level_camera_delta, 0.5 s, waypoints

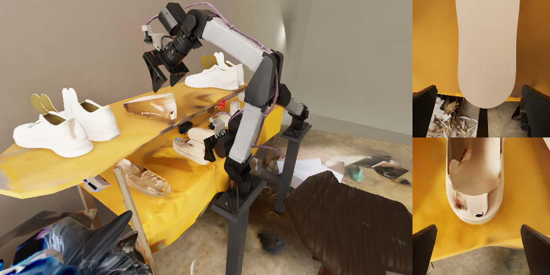R 29 545 862, -62 46 64, 71 -1 70, 86. L -146 210 768, -63 69 35, 50 1 87, 87. Camera 615, 0 47 88, 100 0 0

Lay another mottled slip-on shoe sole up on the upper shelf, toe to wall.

R494492500503500502501 L500500500500500500501
